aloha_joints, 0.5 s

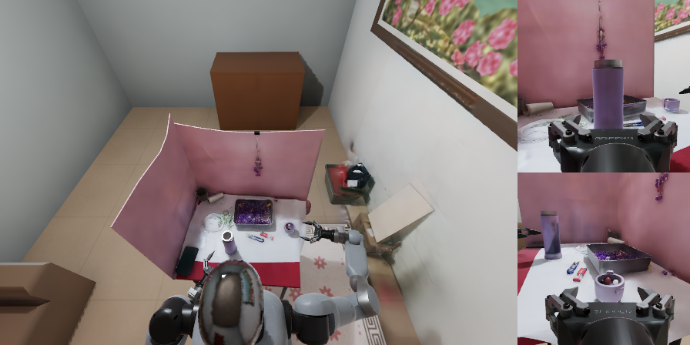R joints -47 43 13 55 39 16 -86, 486 -305 69, 30 93 -20, 95 -31 0, 95. L joints 122 -70 -32 -119 -14 -25 15, 323 150 101, 90 -44 0, -44 -90 0, 96. Camera -83 -60 1251, 66 1 -75, 1 -100 -1
[2.135, -1.216, -0.560, -2.076, -0.245, -0.437, 0.256, 0.94, -0.815, 0.746, 0.220, 0.953, 0.681, 0.284, -1.498, 0.93]

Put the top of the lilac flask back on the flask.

[2.032, -1.228, -0.521, -2.068, -0.225, -0.350, 0.237, 0.93, -0.785, 0.803, 0.184, 0.921, 0.638, 0.303, -1.461, 0.93]
